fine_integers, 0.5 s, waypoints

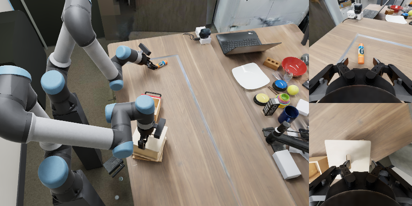R 411 -166 144, -3 -5 -100, -54 -84 5, 74. L 578 405 61, 66 25 -71, 35 -94 0, 85. Camera 325 -704 1220, 13 56 -82, 97 -23 0
41122,-16638,14428,29659,-8683,-208,7406,57799,40464,6072,-27367,-4999,-11295,8468

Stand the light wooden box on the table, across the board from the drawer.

41145,-16638,13585,29650,-8673,-229,7400,57801,40461,6074,-27360,-4999,-11293,8482
